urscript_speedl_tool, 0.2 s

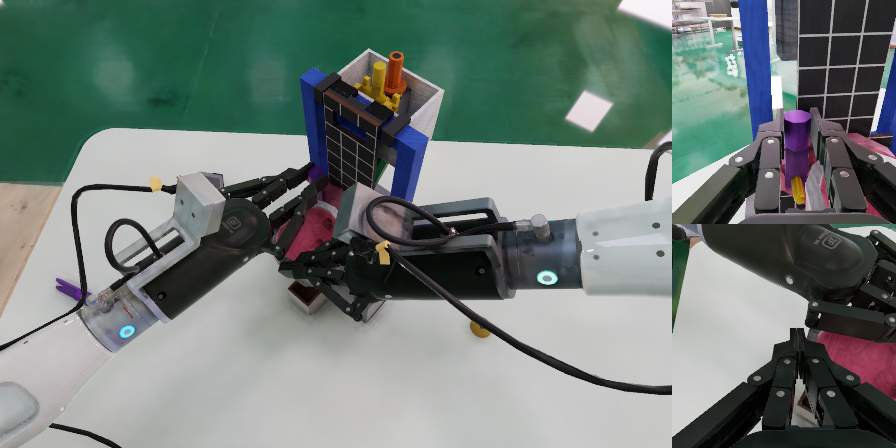R -66 447 188, -85 49 17, 20 1 98, 0. L -42 433 309, 73 4 68, 68 0 -73, 21. Camera 651, -3 87 49, 100 3 0

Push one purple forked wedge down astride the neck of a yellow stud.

speedl(in_tool([0.000, 0.000, 0.000, 0.00, 0.00, 0.00]), a=5) # right
rq_move(255) # right
speedl(in_tool([-0.008, 0.000, 0.001, 0.00, 0.00, 0.00]), a=5) # left
rq_move(237) # left
